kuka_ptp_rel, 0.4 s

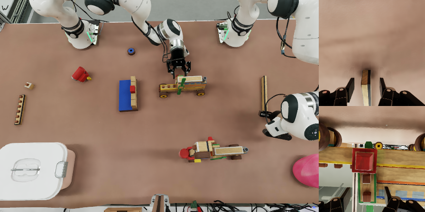R joints 64 58 22 -90 -114 84 -40, 354 126 120, 100 5 -1, -5 100 -7, 63. L joints -7 44 14 -93 0 108 18, 539 613 28, -49 10 -87, -21 -98 0, 48. Camera 830 28 933, -35 -2 -94, 0 100 -2

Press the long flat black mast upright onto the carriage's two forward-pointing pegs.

R: GRIP(63.8)
L: PTP_REL {A1 0.00, A2 0.06, A3 -0.02, A4 -0.54, A5 -0.01, A6 0.60, A7 -0.02}
L: GRIP(47.6)
